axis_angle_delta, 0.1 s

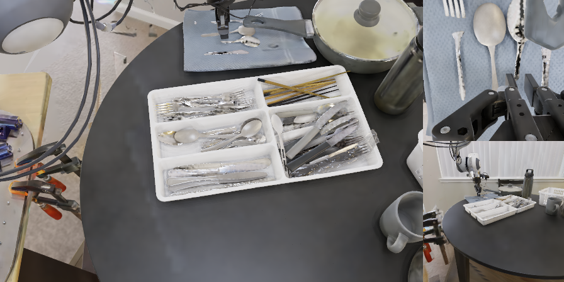R 584 446 50, 8 0 -100, -4 -100 -1, 17. Camera 517 -243 766, 1 45 -89, 100 -6 -2

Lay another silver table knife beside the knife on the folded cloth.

position: -3.8 -3.7 5.0; rotation: 0.05 0.03 -1.00 10.6; gripper: 1.8
